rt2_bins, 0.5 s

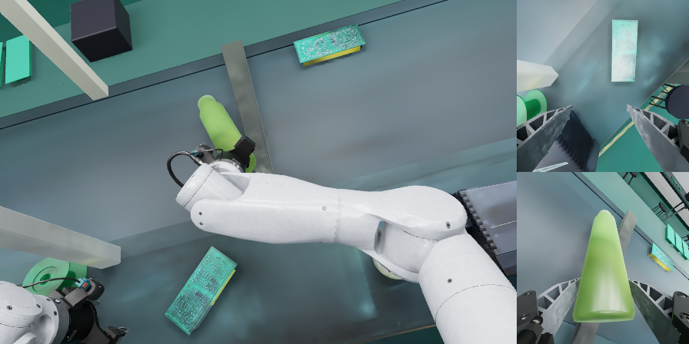R 516 54 110, 64 -12 -76, 39 -80 46, 65. L 231 344 162, 6 -6 -100, -73 -68 0, 81. Camera 141 -47 857, 39 8 -92, -21 -96 -17

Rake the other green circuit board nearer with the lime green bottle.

0 141 113 151 76 144 171 181 128 128 128 128 128 128 0
